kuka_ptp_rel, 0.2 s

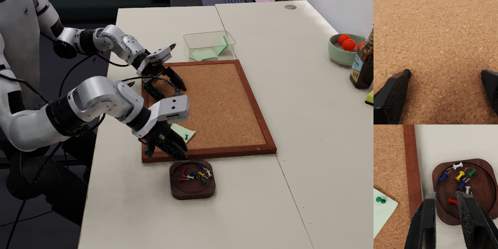R joints -36 -35 -8 -3 67 75 -39, 364 -236 56, 69 -9 -72, -13 -99 0, 21. L joints -30 12 -18 -2 -10 48 -17, 364 15 22, 66 -54 -52, -63 -77 0, 73. Camera 321 -738 549, 8 76 -64, 100 -10 0

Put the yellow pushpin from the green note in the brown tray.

R: PTP_REL {A1 2.42, A2 -2.30, A3 7.47, A4 -7.37, A5 -2.08, A6 -2.94, A7 9.91}
R: GRIP(21.6)
L: PTP_REL {A1 -0.20, A2 0.02, A3 0.30, A4 0.22, A5 -0.27, A6 0.06, A7 -0.27}
L: GRIP(72.2)
